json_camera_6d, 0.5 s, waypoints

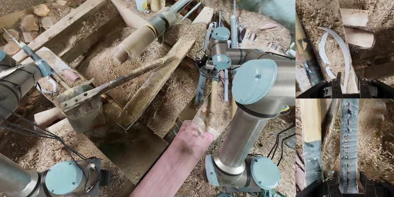R 350 -175 1107, 2 41 91, -96 -24 13, 54. L -679 -111 1026, -14 22 97, -79 56 -24, 36. Camera 968, -2 -42 -91
{"right": {"position": [0.350, -0.175, 1.107], "rotation": [-0.266, 0.880, -0.393, -0.964, -0.235, 0.125], "gripper": 0.054}, "left": {"position": [-0.679, -0.111, 1.026], "rotation": [0.594, 0.798, -0.098, -0.792, 0.560, -0.243], "gripper": 0.036}}

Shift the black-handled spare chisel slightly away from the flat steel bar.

{"right": {"position": [0.350, -0.174, 1.110], "rotation": [-0.266, 0.880, -0.393, -0.964, -0.235, 0.125], "gripper": 0.014}, "left": {"position": [-0.679, -0.111, 1.026], "rotation": [0.595, 0.798, -0.097, -0.791, 0.561, -0.243], "gripper": 0.035}}
